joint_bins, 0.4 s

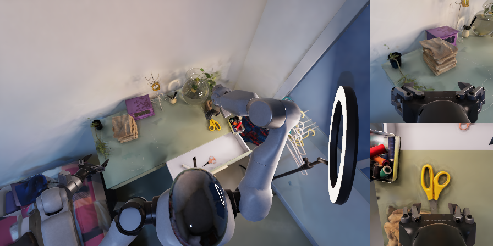R joints 72 81 -136 95 -25 39 2, 520 -188 156, 14 5 -99, -34 94 0, 63. L joints 141 -54 -112 -121 -53 34 51, 302 469 232, 77 -30 -56, -36 -93 1, 102. Camera -16 23 1170, 45 -3 -89, -9 -100 -1

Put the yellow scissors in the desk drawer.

114 127 126 129 120 113 128 161 128 128 128 128 128 128 128 255
